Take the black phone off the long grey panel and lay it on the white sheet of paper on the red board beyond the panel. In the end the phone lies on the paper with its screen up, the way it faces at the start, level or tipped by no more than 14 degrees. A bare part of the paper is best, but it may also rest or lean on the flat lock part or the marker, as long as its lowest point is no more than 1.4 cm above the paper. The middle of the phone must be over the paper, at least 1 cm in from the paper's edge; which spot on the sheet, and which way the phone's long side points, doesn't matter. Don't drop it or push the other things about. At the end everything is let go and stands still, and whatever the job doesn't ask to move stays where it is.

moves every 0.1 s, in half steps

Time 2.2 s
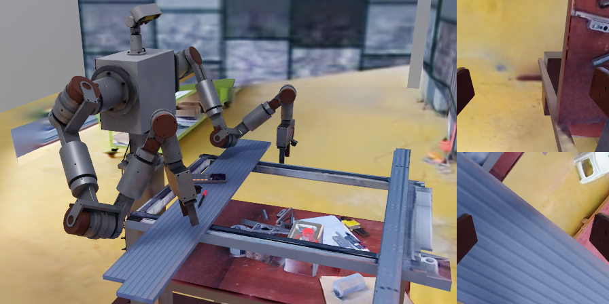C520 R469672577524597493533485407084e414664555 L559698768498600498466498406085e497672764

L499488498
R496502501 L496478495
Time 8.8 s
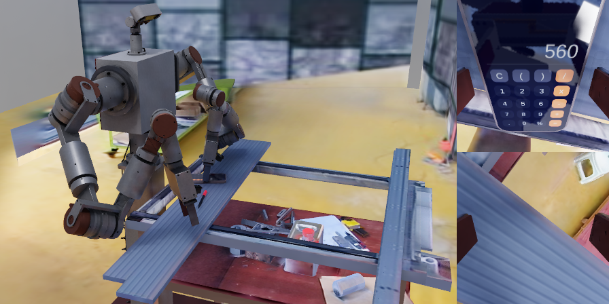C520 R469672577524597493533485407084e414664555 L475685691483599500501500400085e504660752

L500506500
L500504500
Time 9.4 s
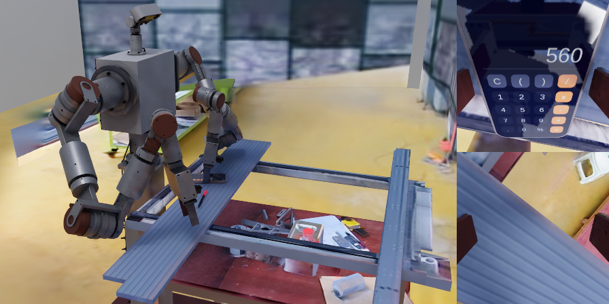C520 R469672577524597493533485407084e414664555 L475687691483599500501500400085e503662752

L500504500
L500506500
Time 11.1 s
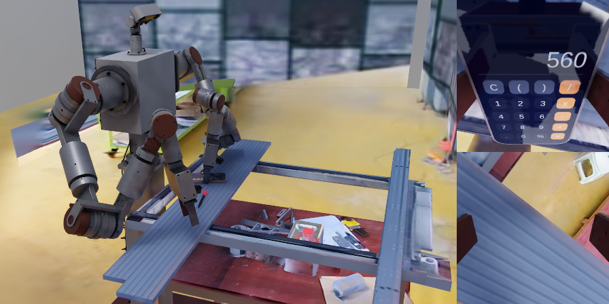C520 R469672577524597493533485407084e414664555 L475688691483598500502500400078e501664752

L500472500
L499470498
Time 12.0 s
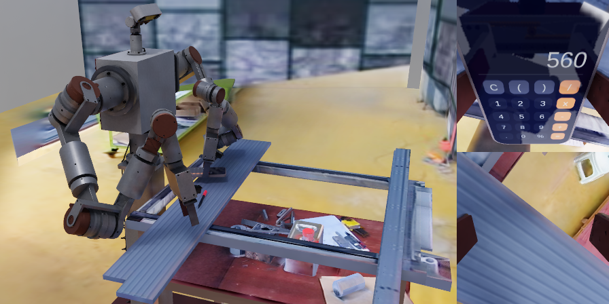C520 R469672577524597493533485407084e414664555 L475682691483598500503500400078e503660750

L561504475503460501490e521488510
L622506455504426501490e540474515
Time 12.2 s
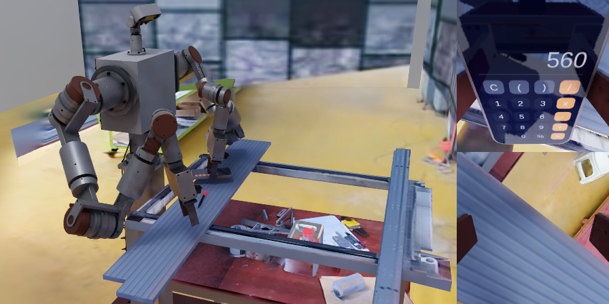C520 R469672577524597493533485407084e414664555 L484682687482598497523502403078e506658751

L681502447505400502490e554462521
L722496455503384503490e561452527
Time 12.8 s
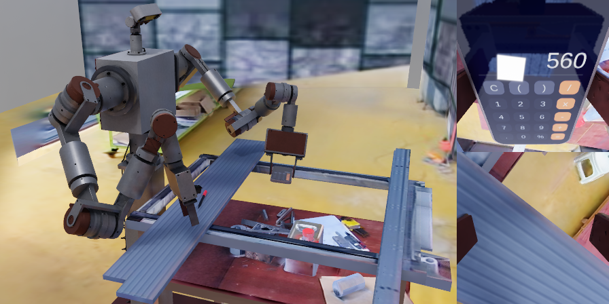C520 R469672577524597493533485407084e414664555 L550680682490597479599508489078e522644759

L601488520498454505490e522474513
L538494510499482503490e508490505
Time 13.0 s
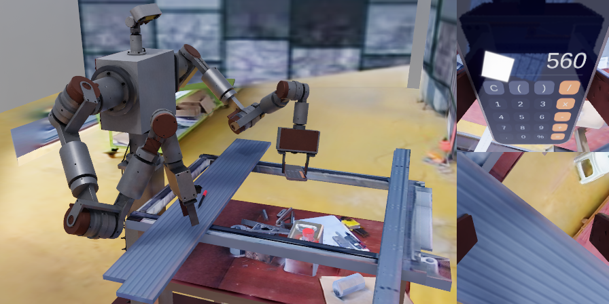C520 R469672577524597493533485407084e414664555 L558680684491597478600509502078e524642760

L507498502
hold
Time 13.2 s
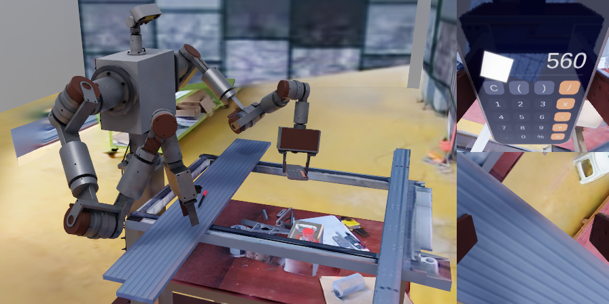C520 R469672577524597493533485407084e414664555 L559679684492597477599510504078e524642760

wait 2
L505512496e500502500
L519544493500502500490e499504503
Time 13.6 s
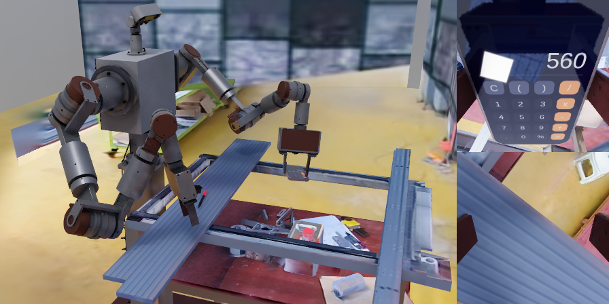C520 R469672577524597493533485407084e414664555 L560681683492597477600509503078e524642761

L538586493499506498490e500506506
L553624500501506497490e499508509
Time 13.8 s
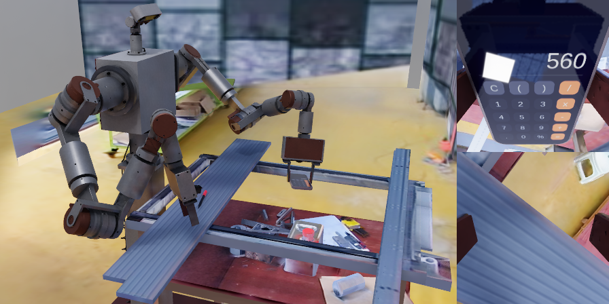C520 R469672577524597493533485407084e414664555 L565691682492597477600508500078e524642761

L561650516502506495490e499510509
L566662534504506492490e499512509
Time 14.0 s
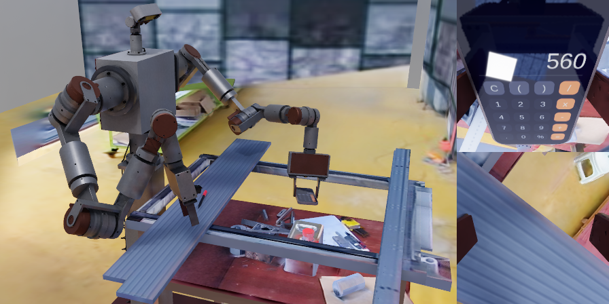C520 R469672577524597493533485407084e414664555 L572708684494597478600506498078e524643762

L562660552505506492490e499510509
L552642562505506492490e498508507
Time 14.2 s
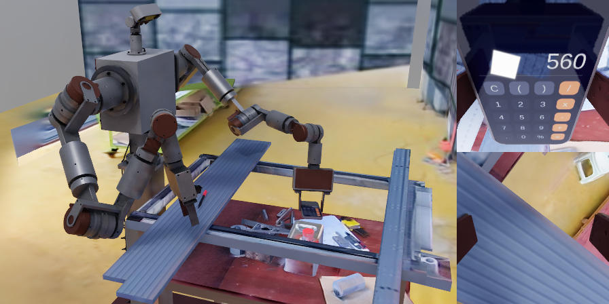C520 R469672577524597493533485407084e414664555 L577721688495598479600504496078e524644763

L538610558505506492490e500506506
L521566539504504494490e499504504
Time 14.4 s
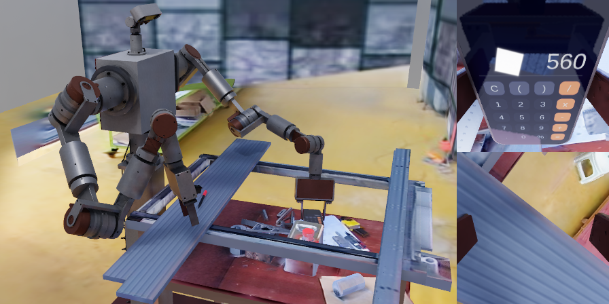C520 R469672577524597493533485407084e414664555 L581735696498598482600501494078e524646764

L508524516e499500498
L503504503
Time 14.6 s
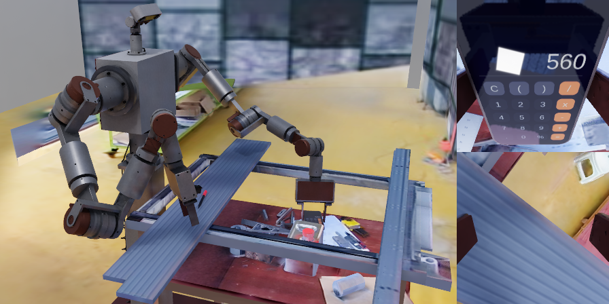C520 R469672577524597493533485407084e414664555 L582737698499598483600500493078e524646764

hold
hold
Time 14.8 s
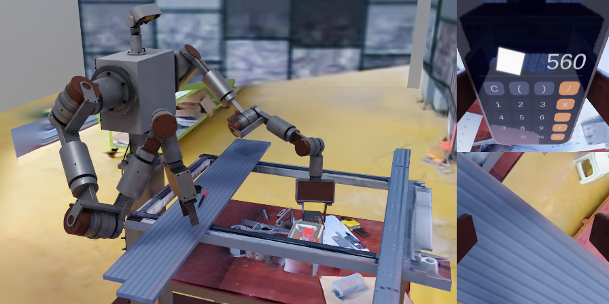C520 R469672577524597493533485407084e414664555 L582737697499598483600500493078e524646764

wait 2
L501504502
L503510503
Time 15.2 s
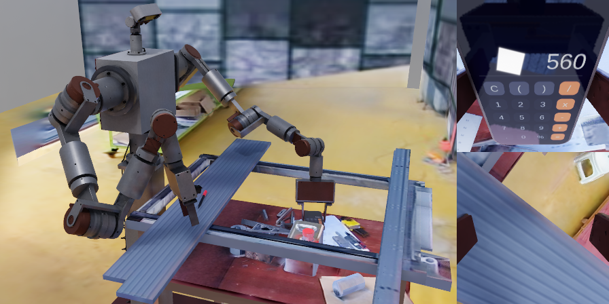C520 R469672577524597493533485407084e414664555 L582738698499598483600500493078e524646764

L503510503
L503508501
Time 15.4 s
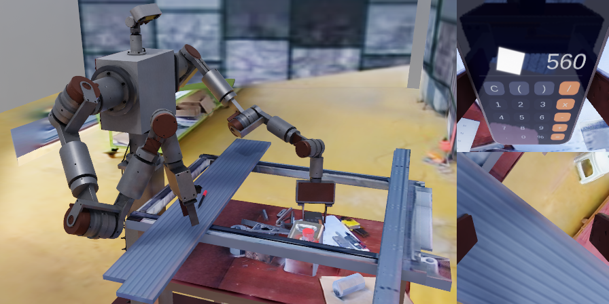C520 R469672577524597493533485407084e414664555 L583738698499599483600500493078e524645764

L503508501
L503508501
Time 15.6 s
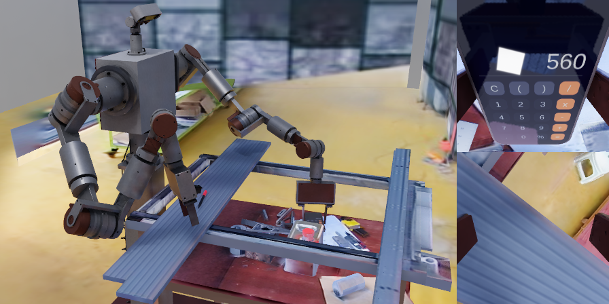C520 R469672577524597493533485407084e414664555 L583739698499598483600500493078e524645763

L503506503
L501504502e508486497
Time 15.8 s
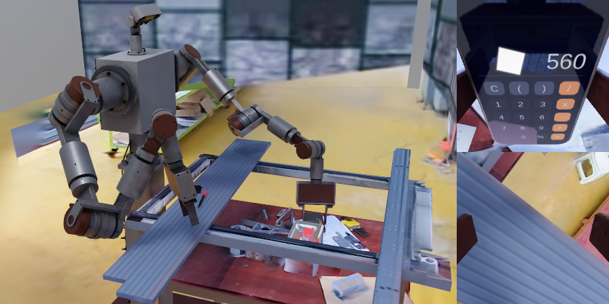C520 R469672577524597493533485407084e414664555 L583740698499598483600500493078e524644763

L500504500e508486497
L501506502e504488492
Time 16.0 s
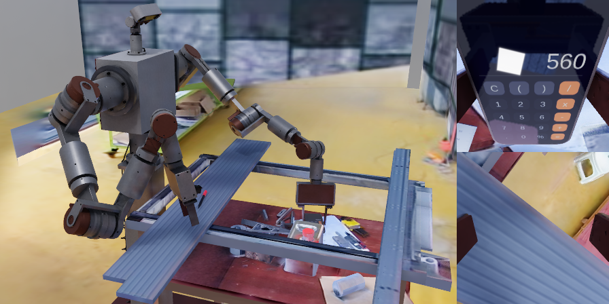C520 R469672577524597493533485407084e414664555 L583740698499598482600500493078e525643763

L502504499
L500504500
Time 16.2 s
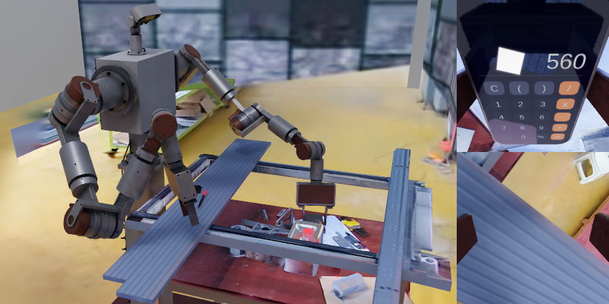C520 R469672577524597493533485407084e414664555 L583741698499598483600500493078e525643763

L500504500
L500506500e501490491
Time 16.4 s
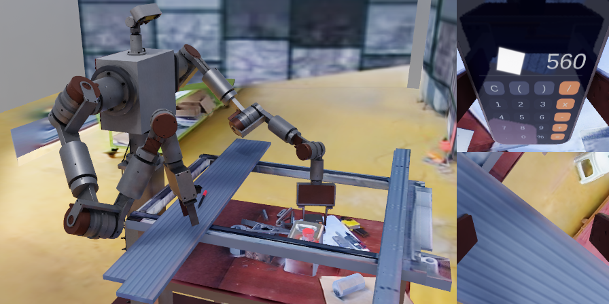C520 R469672577524597493533485407084e414664555 L583742698499598483600500493078e525642763

L500506500
L500504500
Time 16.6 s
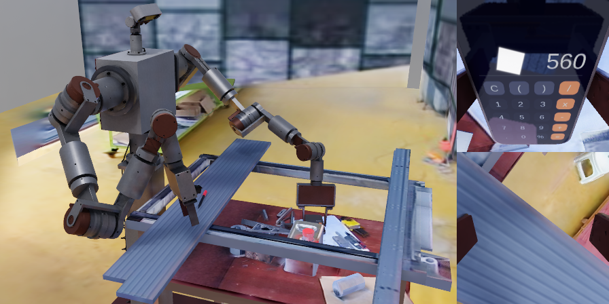C520 R469672577524597493533485407084e414664555 L583742698499598483600500493078e525642762

L500504500
L500504500e503488490
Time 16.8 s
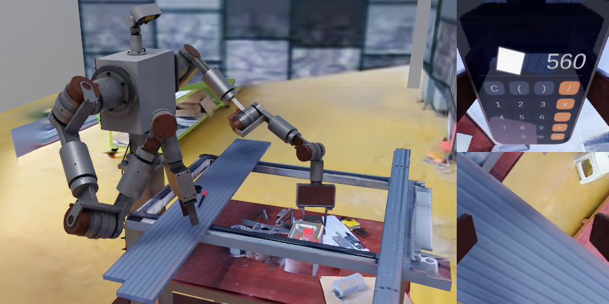C520 R469672577524597493533485407084e414664555 L583743698499598483600500493078e525642762

L500504500e502486489
L500504500e500488487
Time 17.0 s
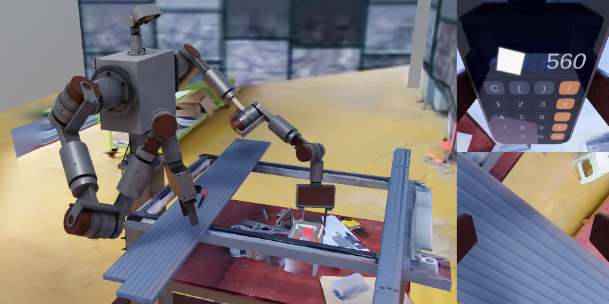C520 R469672577524597493533485407084e414664555 L583743698499598482600500493078e526641761

Le500490487
Le498492488
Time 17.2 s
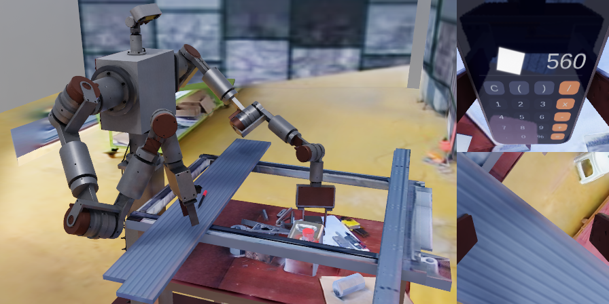C520 R469672577524597493533485407084e414664555 L583743698499598482600500493078e526641761

Le498492488
Le498492488
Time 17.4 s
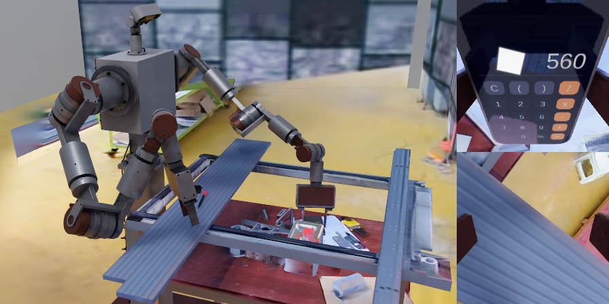C520 R469672577524597493533485407084e414664555 L583743698499598482600500493078e526641761

Le498492488
L500502500502500499514e498492490
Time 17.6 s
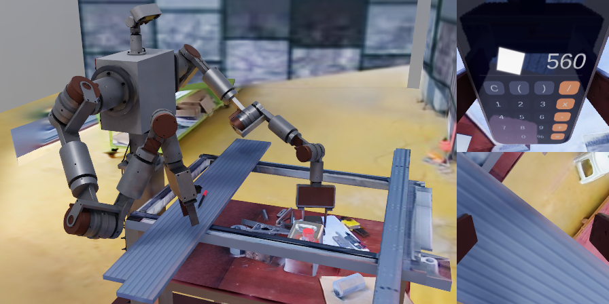C520 R469672577524597493533485407084e414664555 L583743698499598483600500493078e526641761

L500502500502500499507e498492488
L500500500500500500506
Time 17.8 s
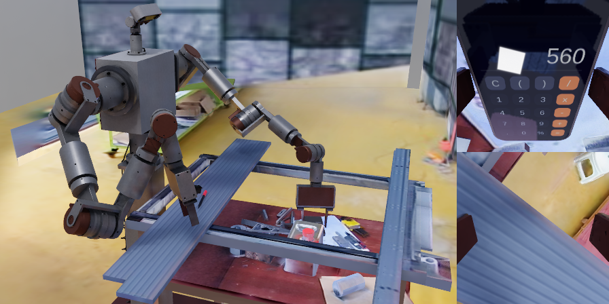C520 R469672577524597493533485407084e414664555 L583743698499599483600500493083e526640761

hold
hold
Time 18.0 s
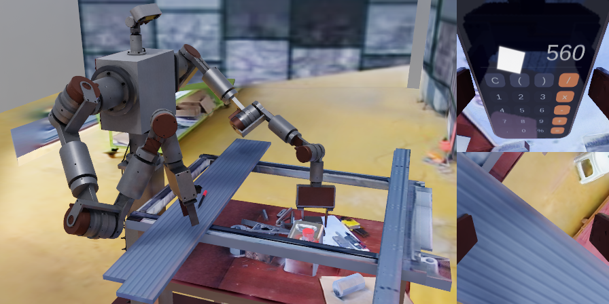C520 R469672577524597493533485407084e414664555 L583743698499599483600500493083e526640761

hold
L500488500
L500476500
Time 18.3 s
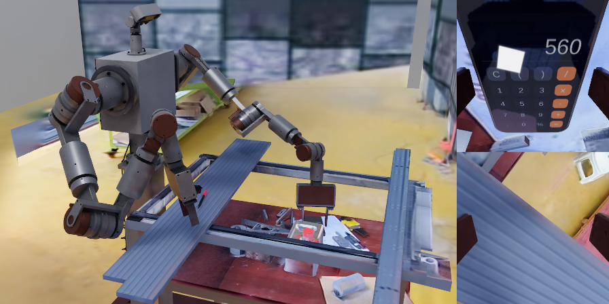C520 R469672577524597493533485407084e414664555 L583741697499598482600500493083e526641762

L499472503
L499478503
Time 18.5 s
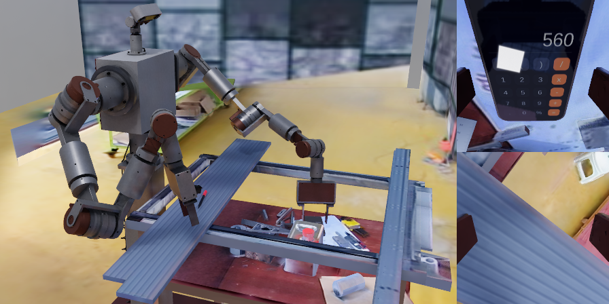C520 R469672577524597493533485407084e414664555 L583738698499598482600499493084e527642765

L497480499
L493476492
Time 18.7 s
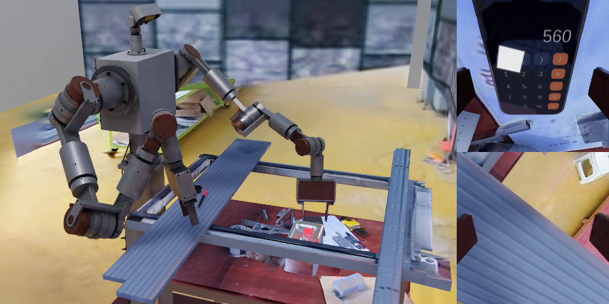C520 R469672577524597493533485407084e414664555 L583736697499598483600499493084e527642766

L492474490
L493474492
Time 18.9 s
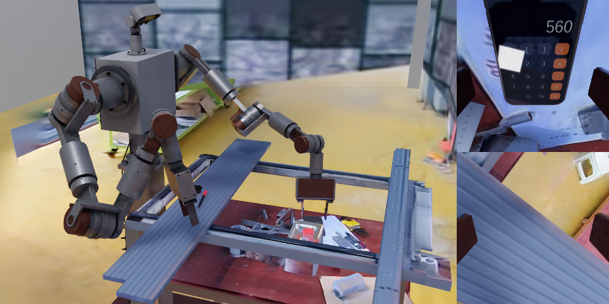C520 R469672577524597493533485407084e414664555 L582733696499598483600499493084e528642767

L493476492
L492476490
